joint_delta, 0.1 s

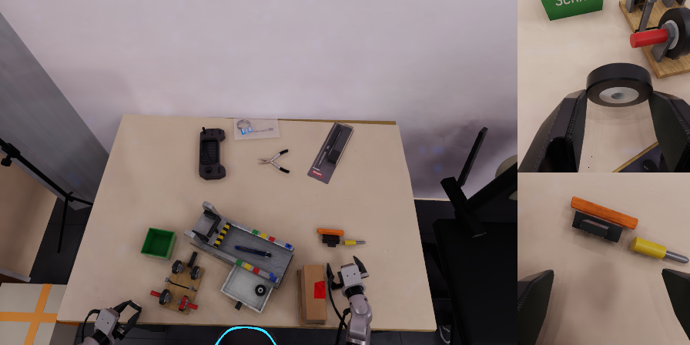R joints -8 -34 -16 -1 14 23 28, 336 -270 42, 89 18 -41, 27 -95 17, 82. L joints 19 79 -29 39 -91 -44 -62, 165 366 44, 76 -42 -49, -48 -88 1, 45. Camera 67 -24 1099, 48 3 -88, 5 -100 -1

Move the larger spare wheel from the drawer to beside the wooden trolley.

R500500500500500500500496 L500500500500499500500455
